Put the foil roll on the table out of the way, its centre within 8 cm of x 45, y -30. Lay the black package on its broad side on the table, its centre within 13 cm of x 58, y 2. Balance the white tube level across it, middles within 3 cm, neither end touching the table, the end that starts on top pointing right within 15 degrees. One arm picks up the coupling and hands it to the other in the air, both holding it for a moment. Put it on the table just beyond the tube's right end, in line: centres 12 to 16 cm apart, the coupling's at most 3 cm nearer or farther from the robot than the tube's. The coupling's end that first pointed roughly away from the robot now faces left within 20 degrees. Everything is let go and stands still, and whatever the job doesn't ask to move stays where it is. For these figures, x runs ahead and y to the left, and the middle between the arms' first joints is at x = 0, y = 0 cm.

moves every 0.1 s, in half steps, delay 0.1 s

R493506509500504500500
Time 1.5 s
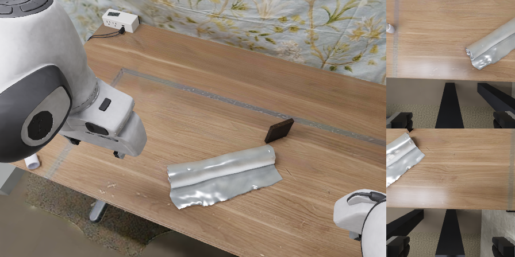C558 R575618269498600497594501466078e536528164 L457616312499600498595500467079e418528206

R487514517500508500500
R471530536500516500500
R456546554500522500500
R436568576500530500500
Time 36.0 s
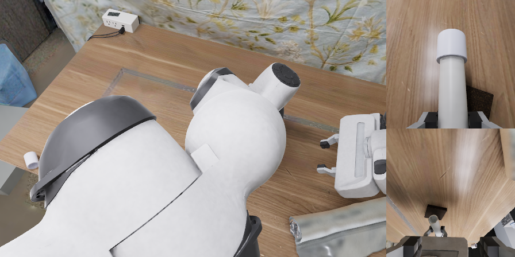C558 R576653327431568524467500406055e592543224 L530679357472596507534503594027e492563268

L511496526508498510500
L506492521508498510500
L504492518507498508500
L504492516507498508500
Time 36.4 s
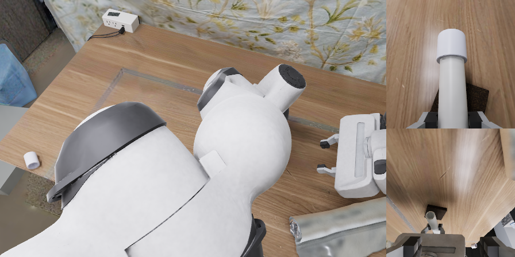C558 R576653327431568524467500406055e592543224 L532680358471595508534503594027e493566268

L504492516507498508500
L505494513506500506500
L505496509504500505500
L503500503
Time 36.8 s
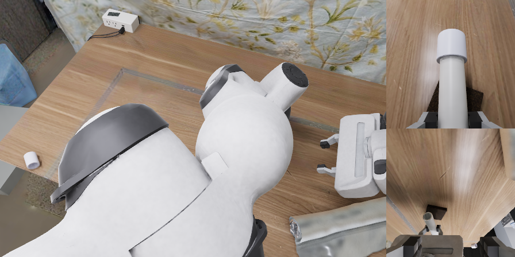C558 R576653327431568524467500406055e592543224 L532679360469594510533501594027e494567268

hold
hold
hold
hold
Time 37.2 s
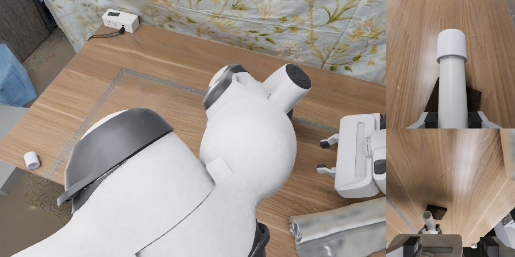C558 R576653327431568524467500406055e592543224 L533679360467594511533501594027e495568268

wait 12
L499506498
L499516498
L500530500
L501544502
L501554504
L503558508
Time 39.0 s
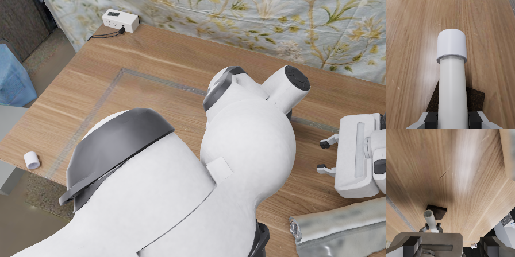C558 R576653327431568524467500406055e592543224 L532681359467594510533502594027e495569268

L507550512
L511540513
L514528514505500496500
L514520514504500494500
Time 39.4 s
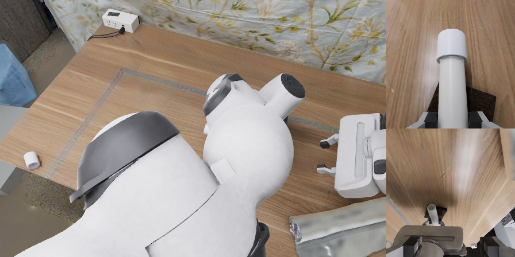C558 R576653327431568524467500406055e592543224 L531686359465593509534503594027e496571269

L513516512504500494500
L513516512502498495500
L512516510502498495536
L512516510502498495536
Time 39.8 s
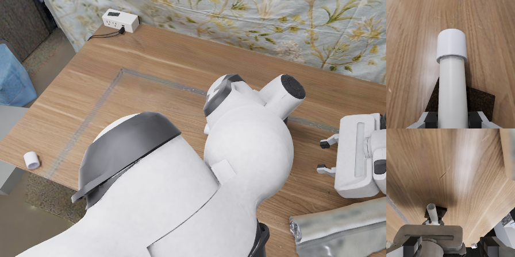C558 R576653327431568524467500406055e592543224 L531686359466593510534503594032e496572269

L510516509502498495525
L506514506
L503510503
L503504501
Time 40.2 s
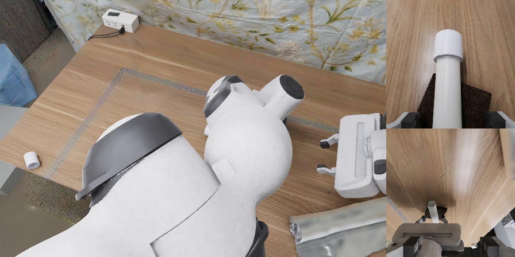C558 R576653327431568524467500406055e592543224 L532688361468594511534501594062e496573270

hold
L502496499
L499496498
hold
